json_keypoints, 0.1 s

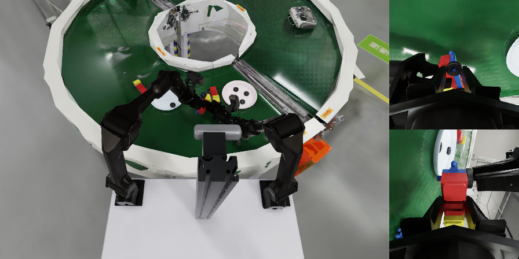R 382 -10 98, 67 71 -23, 1 29 96, 31. L 359 27 121, 17 -39 -91, 60 77 -22, 27. Camera -191 30 936, 47 0 -88, 3 -100 1
{"right": {"points": [302.2, -95.8, 125.4, 381.8, -17.9, 73.9, 382.3, -2.9, 122.8]}, "left": {"points": [338.5, 73.5, 229.4, 372.6, 44.8, 115.5, 344.6, 8.7, 125.9]}}

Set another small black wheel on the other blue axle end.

{"right": {"points": [303.4, -94.7, 129.2, 383.3, -13.3, 87.9, 383.0, -3.5, 121.5]}, "left": {"points": [339.1, 75.5, 235.9, 367.8, 43.4, 122.5, 346.3, 16.3, 130.2]}}
